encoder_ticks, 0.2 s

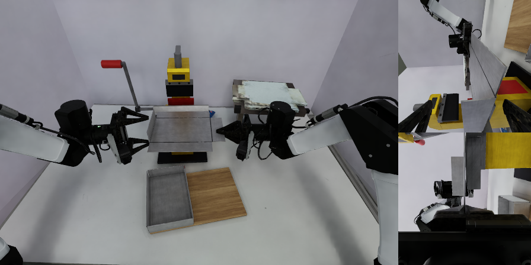R joints 23 124 68 54 -66 -91, 394 -61 172, 1 100 -2, -3 -2 -100, 2. L joints -12 102 44 55 66 94, 356 162 202, 20 -98 -5, 0 5 -100, 94. Camera -85 3 589, 75 0 -66, 1 -100 1
2314,3457,2817,2659,1302,1009,2,1907,3214,2547,2672,2798,3118,94

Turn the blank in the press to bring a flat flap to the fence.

2316,3456,2825,2672,1277,1020,1,1886,3247,2569,2666,2755,3099,95
